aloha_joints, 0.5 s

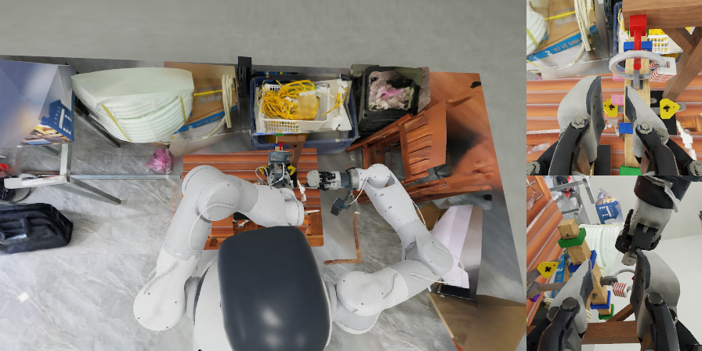R joints -39 -25 18 -85 -107 3 -73, 376 -151 307, -9 99 -4, 21 6 98, 33. L joints -30 -109 41 -101 -132 45 69, 454 -31 308, 89 14 -44, 8 -99 -13, 17. Camera 73 3 1325, 30 1 -95, 4 -100 0
[-0.518, -1.904, 0.716, -1.768, -2.298, 0.787, 1.197, 0.14, -0.680, -0.430, 0.310, -1.492, -1.864, 0.050, -1.271, 0.26]

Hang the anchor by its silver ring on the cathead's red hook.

[-0.554, -1.911, 0.683, -1.811, -2.358, 0.780, 1.236, 0.13, -0.680, -0.430, 0.310, -1.492, -1.864, 0.050, -1.271, 0.27]
